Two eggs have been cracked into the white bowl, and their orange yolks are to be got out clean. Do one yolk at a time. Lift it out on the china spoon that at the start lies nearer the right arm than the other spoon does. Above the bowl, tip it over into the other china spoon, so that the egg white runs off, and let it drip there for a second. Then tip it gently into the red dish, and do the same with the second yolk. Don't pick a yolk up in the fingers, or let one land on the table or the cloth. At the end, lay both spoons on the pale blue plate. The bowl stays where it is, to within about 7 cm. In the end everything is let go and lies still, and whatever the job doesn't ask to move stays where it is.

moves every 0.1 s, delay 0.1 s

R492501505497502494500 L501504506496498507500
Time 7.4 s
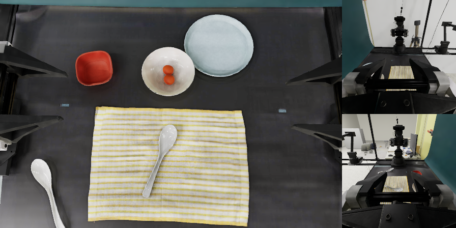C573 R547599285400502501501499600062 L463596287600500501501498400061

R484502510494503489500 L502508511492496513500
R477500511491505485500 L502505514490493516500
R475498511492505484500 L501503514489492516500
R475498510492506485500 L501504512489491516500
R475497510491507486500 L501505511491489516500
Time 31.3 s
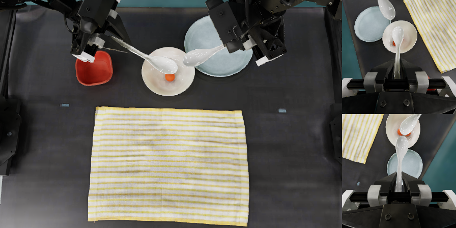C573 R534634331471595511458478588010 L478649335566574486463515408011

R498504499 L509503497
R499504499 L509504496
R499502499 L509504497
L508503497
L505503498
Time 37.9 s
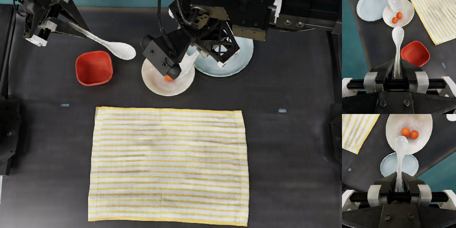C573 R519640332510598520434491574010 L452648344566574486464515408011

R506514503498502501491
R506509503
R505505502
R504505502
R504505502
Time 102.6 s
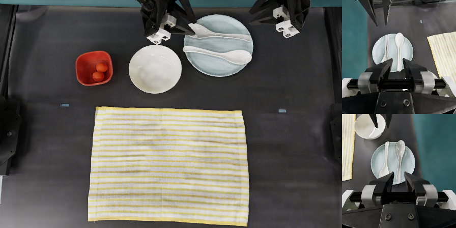C573 R550646355433574505509501600025 L515644346575565489485501401025

hold
hold
hold
hold
hold
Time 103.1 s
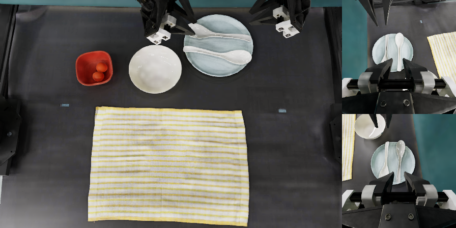C573 R550646355433574505509501600025 L515644346575565489485501401025

hold
hold
hold
hold
hold
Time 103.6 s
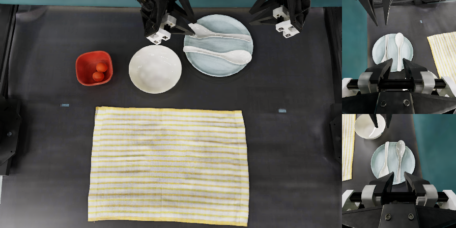C573 R550646355433574505509501600025 L515644346575565489485501401025

done
